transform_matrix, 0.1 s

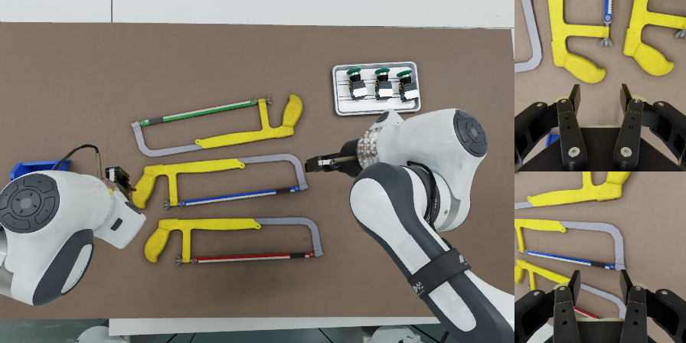R 499 -167 145, -3 43 -90, 10 -90 -43, 50. L 421 248 154, 0 1 -100, -99 -13 0, 51. Camera 421 -15 889, 9 -2 -100, -1 -100 2
right matrix: 0.994 0.105 -0.030 0.499 0.107 -0.896 0.431 -0.167 0.018 -0.432 -0.902 0.145; gripper: 0.050
left matrix: 0.128 -0.992 -0.004 0.421 -0.992 -0.128 0.011 0.248 -0.012 0.003 -1.000 0.154; gripper: 0.051

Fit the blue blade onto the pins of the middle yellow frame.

right matrix: 0.994 0.099 -0.046 0.491 0.109 -0.908 0.405 -0.185 -0.002 -0.408 -0.913 0.154
left matrix: 0.120 -0.993 -0.005 0.404 -0.993 -0.120 -0.003 0.271 0.002 0.006 -1.000 0.156; gripper: 0.050
